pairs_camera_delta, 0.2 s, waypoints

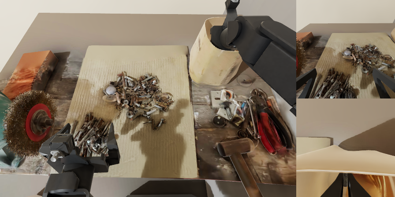R 223 -182 519, -3 -16 99, 100 -2 2, 7. L -137 70 368, -3 -72 70, 100 -1 4, 99. Camera 507, 1 -42 -91

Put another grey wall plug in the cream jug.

R: position x=+0 y=+0 z=+0 grip=-4
